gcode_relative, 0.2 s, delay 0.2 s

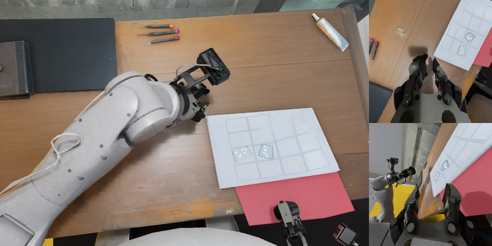R 107 -267 93, 97 16 -17, -9 -44 -89, 61. L 363 -89 131, 23 -57 -79, -88 -47 9, 11. Camera 188 17 788, 19 -9 -98, -8 -99 8

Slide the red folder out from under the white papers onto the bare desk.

T1 G91 G1 X-11.0 Y-1.3 Z-4.4 A3.4 B2.5 C-2.2 S53.8
T2 G91 G1 X-6.2 Y-27.6 Z-10.0 A-0.4 B-0.5 C-1.1 S0.0
